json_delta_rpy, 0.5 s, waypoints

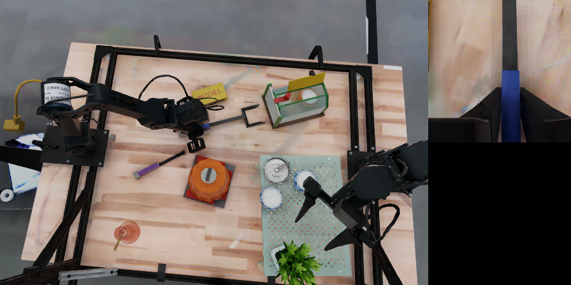R -204 -200 302, -68 56 -47, -63 -77 0, 79. L 103 85 17, 18 -50 -85, -94 -34 1, 13. Camera -200 25 1005, 25 2 -97, 9 -100 1

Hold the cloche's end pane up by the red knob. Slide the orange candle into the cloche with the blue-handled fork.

{"right": {"position": {"x": -5.5, "y": -2.1, "z": -9.5}, "rotation": {"roll": 0.1, "pitch": 0.0, "yaw": -3.0}, "grip": 1.00}, "left": {"position": {"x": 0.0, "y": 0.1, "z": -0.1}, "grip": 0.66}}
